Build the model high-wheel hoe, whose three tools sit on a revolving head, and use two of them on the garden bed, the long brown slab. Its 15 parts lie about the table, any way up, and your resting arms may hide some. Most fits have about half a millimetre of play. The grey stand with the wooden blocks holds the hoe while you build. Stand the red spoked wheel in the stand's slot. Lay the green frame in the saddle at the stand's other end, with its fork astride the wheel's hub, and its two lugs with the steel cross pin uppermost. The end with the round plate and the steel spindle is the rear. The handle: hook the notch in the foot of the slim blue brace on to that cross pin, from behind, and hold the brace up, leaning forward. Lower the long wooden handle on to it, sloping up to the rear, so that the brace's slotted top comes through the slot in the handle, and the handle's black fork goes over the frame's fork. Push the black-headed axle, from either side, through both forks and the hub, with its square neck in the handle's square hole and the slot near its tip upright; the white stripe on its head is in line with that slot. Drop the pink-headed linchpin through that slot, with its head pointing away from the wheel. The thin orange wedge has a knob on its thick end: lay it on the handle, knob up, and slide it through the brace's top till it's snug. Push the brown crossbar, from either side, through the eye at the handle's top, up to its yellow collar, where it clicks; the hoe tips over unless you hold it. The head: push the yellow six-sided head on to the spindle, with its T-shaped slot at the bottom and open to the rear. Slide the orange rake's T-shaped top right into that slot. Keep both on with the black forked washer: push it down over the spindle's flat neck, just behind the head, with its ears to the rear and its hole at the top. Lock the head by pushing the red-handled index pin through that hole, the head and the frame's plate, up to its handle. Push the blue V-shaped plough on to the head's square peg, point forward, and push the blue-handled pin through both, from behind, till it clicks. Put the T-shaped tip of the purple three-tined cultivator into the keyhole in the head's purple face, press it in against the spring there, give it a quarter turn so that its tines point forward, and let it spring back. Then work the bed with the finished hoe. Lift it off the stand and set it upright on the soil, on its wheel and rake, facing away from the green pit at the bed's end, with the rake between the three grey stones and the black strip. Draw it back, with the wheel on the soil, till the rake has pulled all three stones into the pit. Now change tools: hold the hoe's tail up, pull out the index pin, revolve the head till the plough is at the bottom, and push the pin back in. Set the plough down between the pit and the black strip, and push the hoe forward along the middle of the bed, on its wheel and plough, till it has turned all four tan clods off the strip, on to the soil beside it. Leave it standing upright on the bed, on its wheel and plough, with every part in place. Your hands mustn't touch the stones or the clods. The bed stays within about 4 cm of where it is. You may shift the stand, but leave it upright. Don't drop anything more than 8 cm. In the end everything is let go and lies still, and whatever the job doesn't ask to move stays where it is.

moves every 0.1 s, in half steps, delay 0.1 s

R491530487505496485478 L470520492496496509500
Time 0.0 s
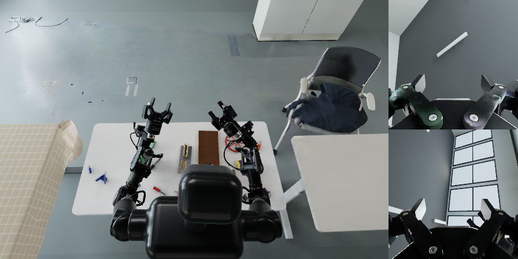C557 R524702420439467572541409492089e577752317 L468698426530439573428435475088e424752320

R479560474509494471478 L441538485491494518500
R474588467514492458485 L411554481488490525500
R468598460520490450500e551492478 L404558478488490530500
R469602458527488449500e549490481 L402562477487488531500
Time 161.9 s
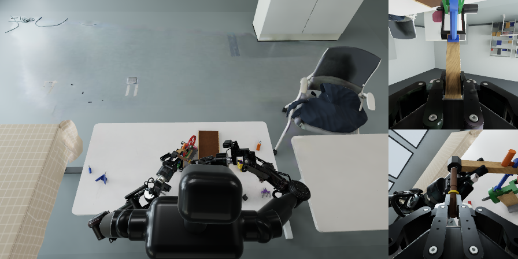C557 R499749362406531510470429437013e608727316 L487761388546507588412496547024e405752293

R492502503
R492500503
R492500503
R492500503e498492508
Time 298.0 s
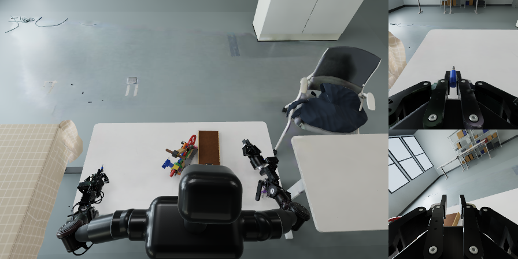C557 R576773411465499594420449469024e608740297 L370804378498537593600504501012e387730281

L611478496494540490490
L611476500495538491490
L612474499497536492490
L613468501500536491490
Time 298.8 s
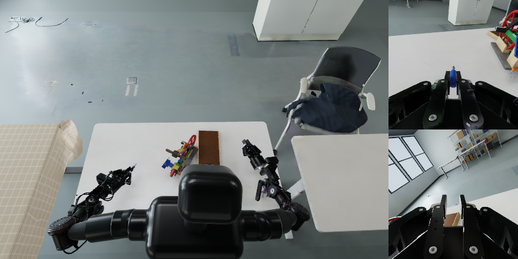C557 R576773411465499594420449469024e608740297 L418793376549538578586490451012e383721281

L602484449493522483490
L599488441491516478490
L600490444487504467490
L602490449483494456490
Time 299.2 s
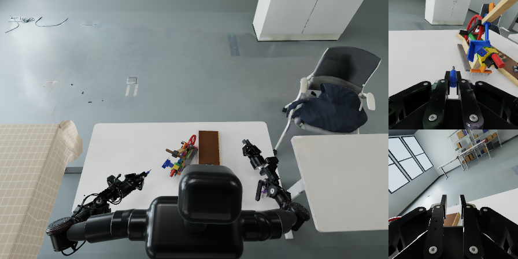C557 R576773411465499594420449469024e608740297 L440790366564533569577475441012e383721280

L593496474481482448490
L579502498478472445490
L564504515482476456490e532564493
L535502510493490479490e516532503
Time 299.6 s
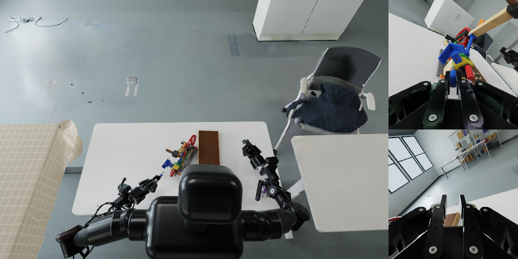C557 R576773411465499594420449469024e608740297 L457789362564520575569441457012e388731276

L509498504
hold
hold
hold
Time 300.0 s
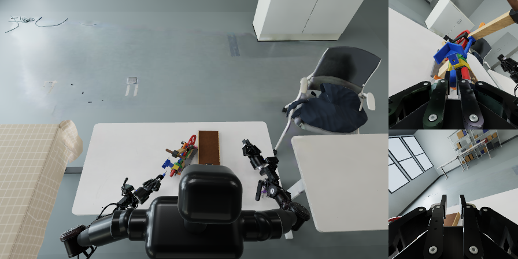C557 R576773411465499594420449469024e608740297 L460789363563518576566437460012e389733277

L489504495501508512490
L478506490504518524490
L460500485509526536490
L451494483512532544490
L457464488517524537490
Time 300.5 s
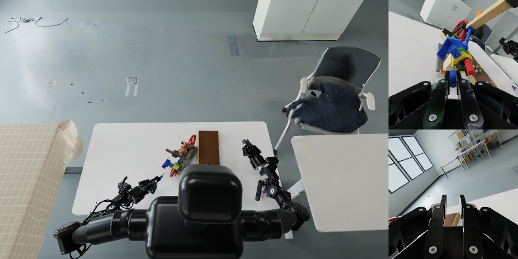C557 R576773411465499594420449469024e608740297 L455790360569528567570452448012e385726279

L468432493521518526490
L487478498503494495490
L504530506484472468490
L539542510479468456490
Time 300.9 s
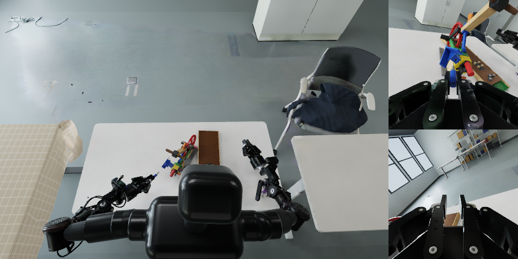C557 R576773411465499594420449469024e608740297 L449784360568528567572460443012e383718280

L564528520483470452490
L564514524487480463490
L554510526492488476490
L535502533496494489490
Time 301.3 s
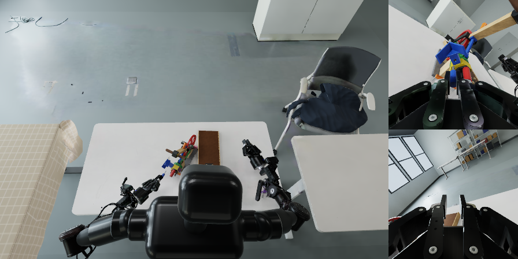C557 R576773411465499594420449469024e608740297 L460790363562518576566435462012e389734277

L525502532
L510498520
L504498506
hold
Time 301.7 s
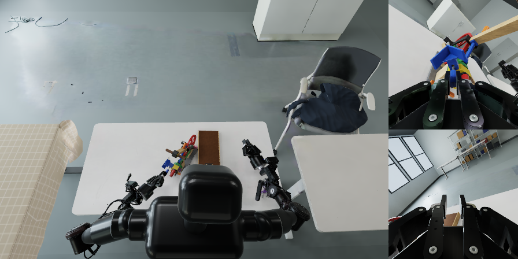C557 R576773411465499594420449469024e608740297 L464790368561517577564432464012e392738280

hold
Le490488524
Le484480543
hold
hold
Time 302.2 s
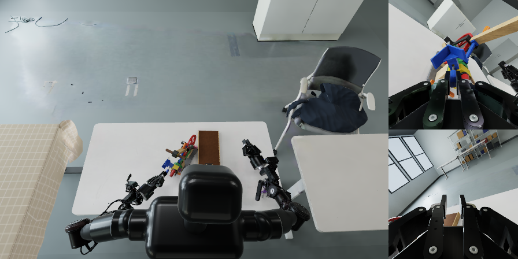C557 R576773411465499594420449469024e608740297 L464790368561517577564432465012e390737284

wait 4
L500500500
L501502498497502501490
L502502501
L502500505
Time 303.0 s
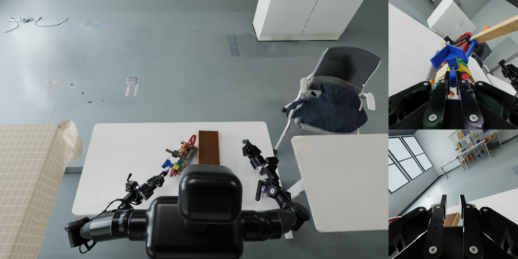C557 R576773411465499594420449469024e608740297 L465790368562518577564432464012e390736285

L504500506
L504500506
L504502506
L504502506e506510492
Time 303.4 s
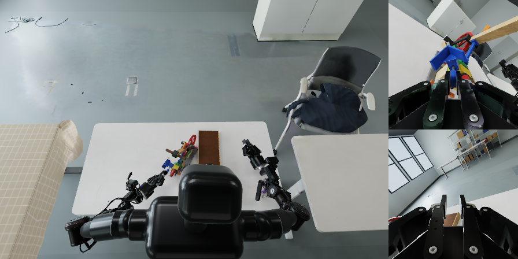C557 R576773411465499594420449469024e608740297 L465790369562519576564432464012e390736285

L505500507e506510492
L505502504
L504502502
hold
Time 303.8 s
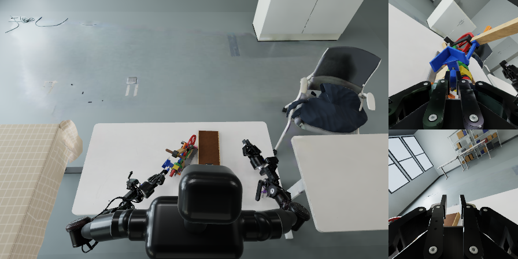C557 R576773411465499594420449469024e608740297 L465790370562519576564432465012e391737285

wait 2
L506500505
L508500511
L506500510
L506500510
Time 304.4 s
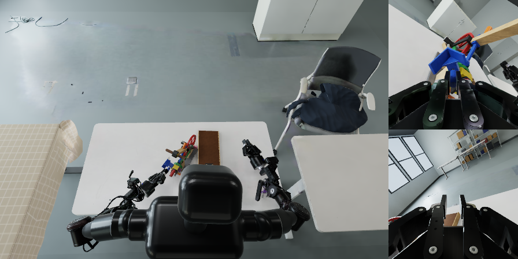C557 R576773411465499594420449469024e608740297 L466790372562519576564432465012e391738286

L508500511
L508500511
L505500504
hold
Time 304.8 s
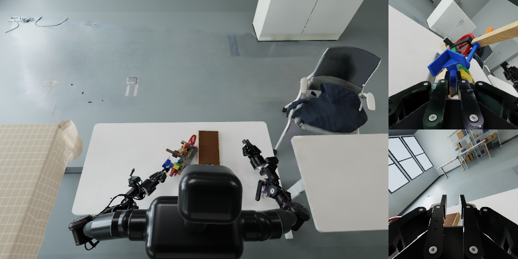C557 R576773411465499594420449469024e608740297 L467790374562519576564432464012e392739287

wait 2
L502500501498500499514
L502500501500500500509
L502500501500500500506
L499500502
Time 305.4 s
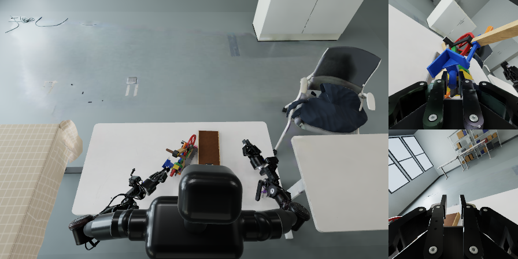C557 R576773411465499594420449469024e608740297 L468790374562519576564432465021e392739287

hold
hold
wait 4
R512500470497502492540 L483494481
R527498440496506485540 L468490460
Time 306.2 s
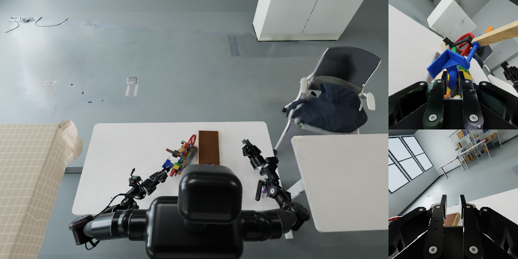C557 R576773410465499594419450469030e609739295 L467790373562519576564432465021e391739287

R536510413493508481530 L451486472504496502500
R538518398490508480512 L440482491507494503500
R540530395489510477500 L432478531511488505500
R541534397491510478500e513468422 L429480564514484509500
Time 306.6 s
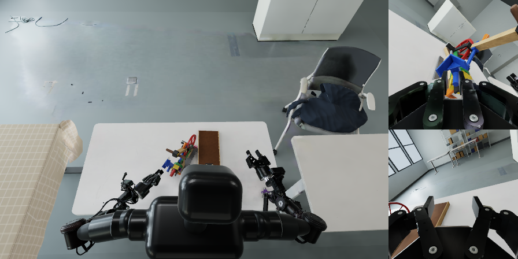C557 R584775392472508596411462477065e617730283 L457786370559517579566434465021e388733283

R538544398490510480500e502480423 L431474578518484509500
R546548400490512480500 L431474578518484509500
R540552404492510480500 L431474578516484508500
R538558407491510482500 L433472579517484506500e513524515
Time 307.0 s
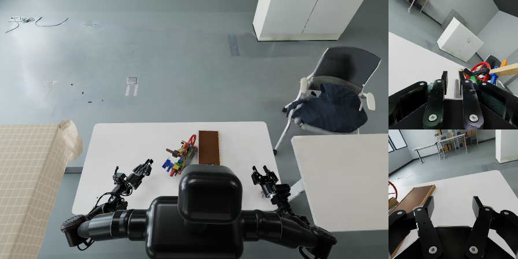C557 R593783372481517597404475485065e618725269 L442782386548511587574442466021e388734286

R539564410491510482500e464522423 L437474576517486506500e516528517
R543566412492512480500 L438478572515486505500
R541568415493512483500 L449480560513488506500
R537566423494510486500 L459482549511490505500
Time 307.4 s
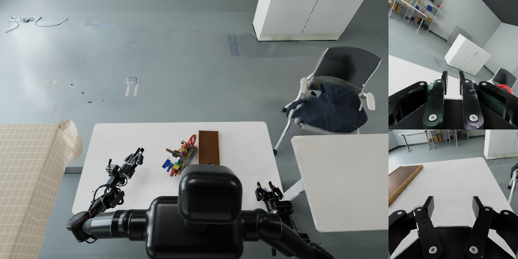C557 R600797354489524596401488492065e611728256 L428777401539503592580449468021e391738290

R531554440494508488500 L469486536510492503500
R524542454496506489500 L476488531508494502500
R517532468497506492500 L489494517
R517528475498506495500 L497496505
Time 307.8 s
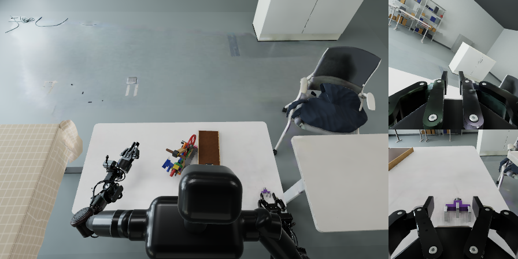C557 R605807343496528596400497497065e601735248 L422775408534499594583453470021e393740294

R508514488
R504504497
R499498502
hold
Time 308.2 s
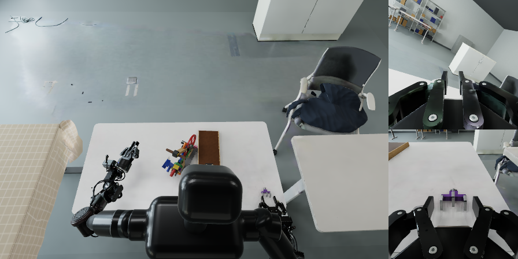C557 R607810340498529596400498498065e597738246 L422775409534498594583453470021e393740294

hold
Re476512490
hold
R505498498
hold
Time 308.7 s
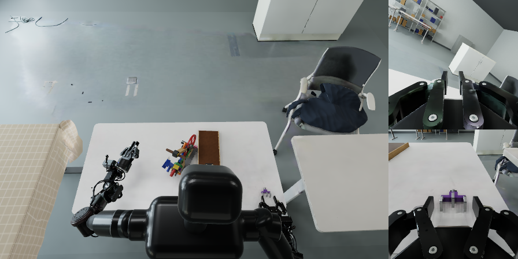C557 R607810341498529596400499498065e594739245 L422774409534498594583453469021e393740294

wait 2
R498508513
R499512524
R498510528
R499506515
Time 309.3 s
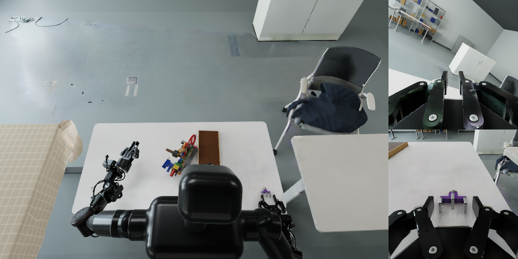C557 R607811343498529596400499498065e594741247 L422774408534498594583453469021e393740294

R498506513500498500500
R499508515
R498506517
R498506514
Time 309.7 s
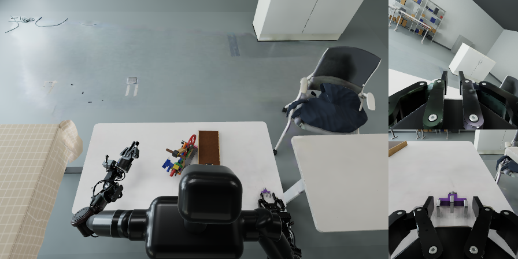C557 R607813346498529596400499498065e594743249 L422774408534498594583453469021e393740294

R498508514
R498508514
R497504510
R497502505
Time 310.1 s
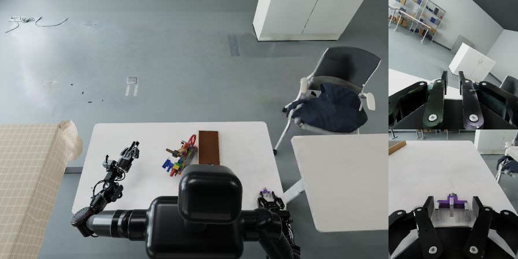C557 R607814348497529596400499498065e594744251 L422774408534498594583453469021e393740294

hold
hold
R497500501500498500460
R497500501500498500460
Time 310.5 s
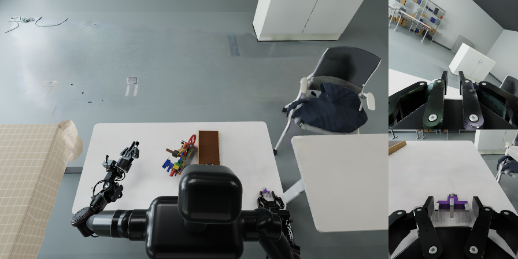C557 R607814349497529596400499498060e594744251 L422774408534498594583453469021e393740294

R499500502500500500460
R501500503500500500460
R499500502500500500460
R499500502500500500460
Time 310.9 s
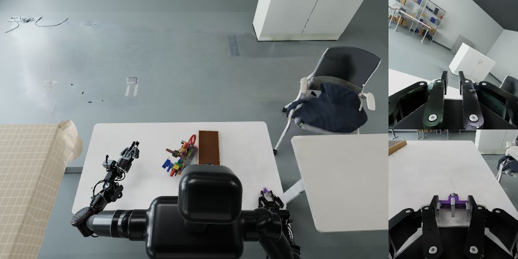C557 R607814349497529596400499497050e595744251 L422774408534498594583453469021e393740294

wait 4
R500480500
R500458500
R502454496
R502462496
